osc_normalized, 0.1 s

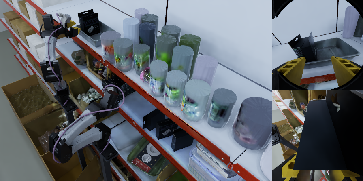R 156 -116 163, 58 64 -51, 77 -64 8, 30. L 235 359 433, 99 -5 -9, -7 -98 -18, 67. Camera -344 -961 1118, 47 58 -67, 77 -63 0

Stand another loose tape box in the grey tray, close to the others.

[-0.009, 0.050, 0.065, 0.001, -0.103, 0.144, 1.00, -0.027, -0.159, -0.037, 0.073, 0.010, -0.122, -0.44]
